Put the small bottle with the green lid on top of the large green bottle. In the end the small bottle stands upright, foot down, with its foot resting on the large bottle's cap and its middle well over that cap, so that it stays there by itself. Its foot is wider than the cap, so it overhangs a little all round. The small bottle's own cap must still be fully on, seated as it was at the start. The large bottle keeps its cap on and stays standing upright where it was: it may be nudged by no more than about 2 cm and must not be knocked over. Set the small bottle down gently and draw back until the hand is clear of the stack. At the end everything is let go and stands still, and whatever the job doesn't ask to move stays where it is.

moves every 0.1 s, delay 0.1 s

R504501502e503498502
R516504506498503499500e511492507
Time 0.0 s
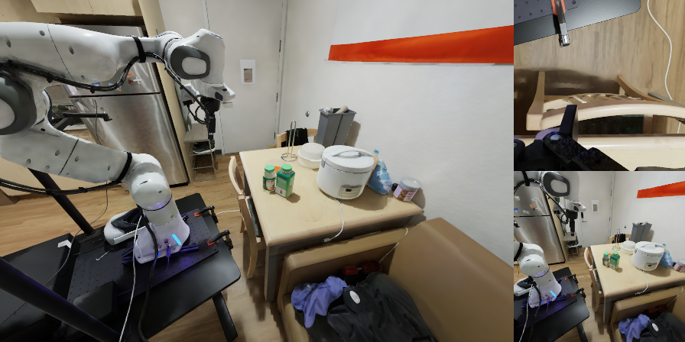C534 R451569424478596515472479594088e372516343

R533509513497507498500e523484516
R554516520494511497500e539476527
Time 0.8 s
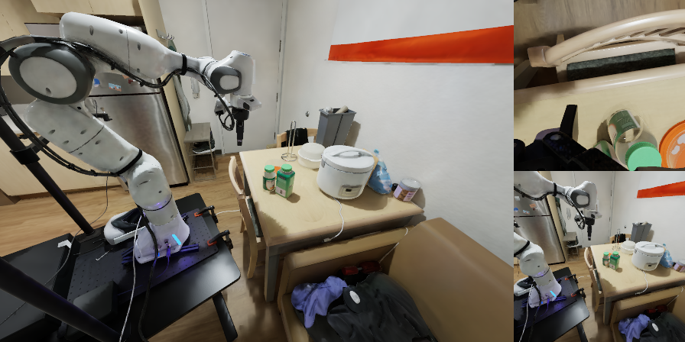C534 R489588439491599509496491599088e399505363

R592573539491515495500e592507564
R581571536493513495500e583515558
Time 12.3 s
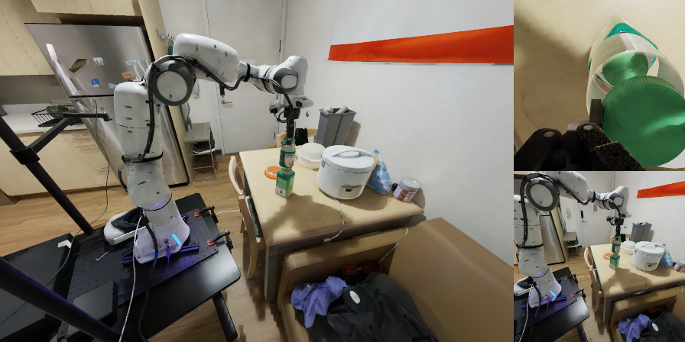C534 R543588445498600499513501599058e439513386

R501504501
R501504501
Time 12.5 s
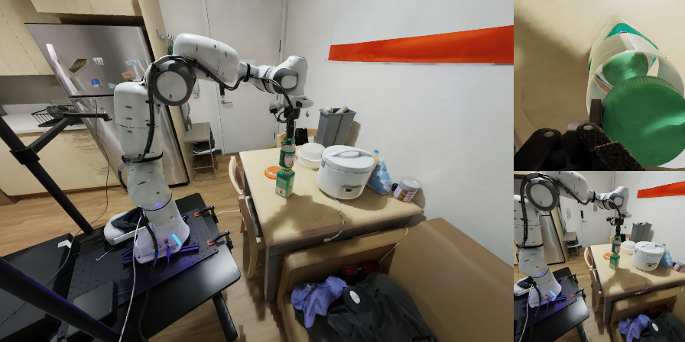C534 R543588445499600499513501599058e439513386

R499503501
R498502500
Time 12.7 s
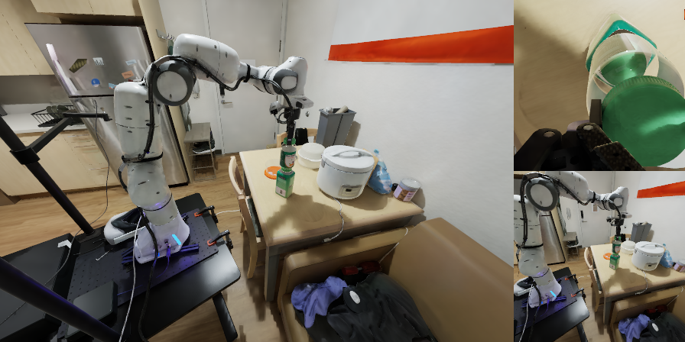C534 R543588445499600499513501599058e439513386

R497500499
R497500499
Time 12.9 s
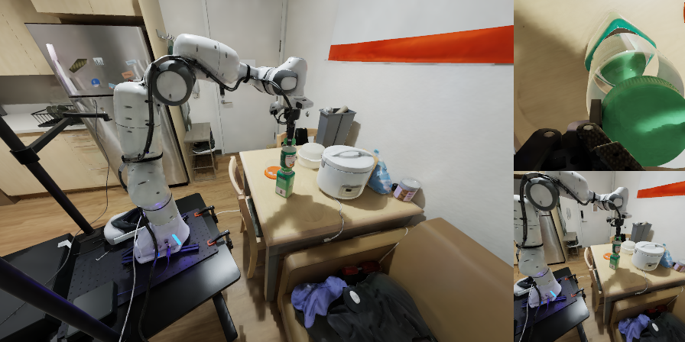C534 R543589445500600500513500599058e439512386

R497500499
R498500500
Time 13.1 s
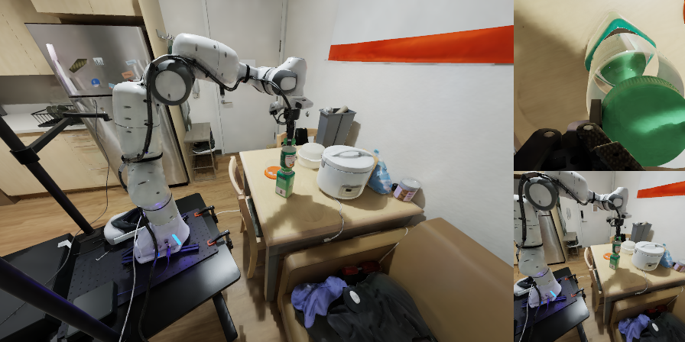C534 R543589445500600500513500599058e438512386

hold
hold
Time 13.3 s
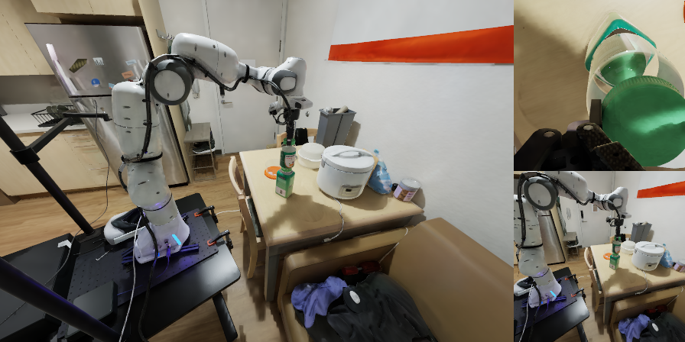C534 R543588445500600500514500599058e438512386

hold
hold
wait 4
